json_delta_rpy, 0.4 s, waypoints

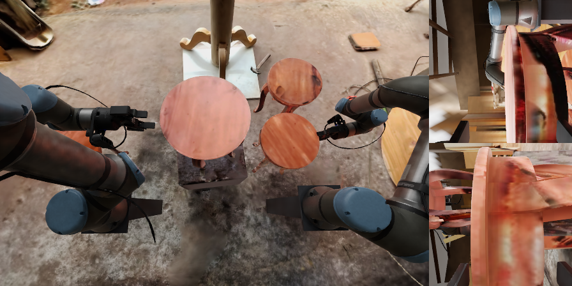R 356 -534 408, -18 98 -1, 0 -1 -100, 87. L 281 208 819, -4 -100 -2, 0 2 -100, 87. Camera 16 6 1428, 29 -1 -96, -1 -100 0

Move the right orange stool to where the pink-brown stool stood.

{"right": {"position": {"x": -3.9, "y": 30.4, "z": 4.1}, "rotation": {"roll": -0.1, "pitch": -0.3, "yaw": -0.1}, "grip": 1.00}, "left": {"position": {"x": 0.0, "y": -0.1, "z": 0.3}}}
